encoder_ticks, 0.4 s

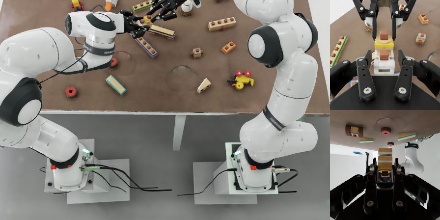R joints -2 32 27 -88 54 99 61, 517 42 192, -47 79 -39, -85 -53 -5, 31. L joints -29 -11 -8 -139 -97 159 113, 497 74 172, 45 -70 -56, -85 -52 -3, 53. Camera -275 -21 1153, 36 0 -93, 1 -100 0
2028,2412,2358,1041,2660,3171,2744,31,1719,1926,1962,468,941,3861,3334,53

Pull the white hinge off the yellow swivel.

2029,2412,2358,1041,2660,3171,2744,0,1718,1955,1958,489,938,3870,3341,53
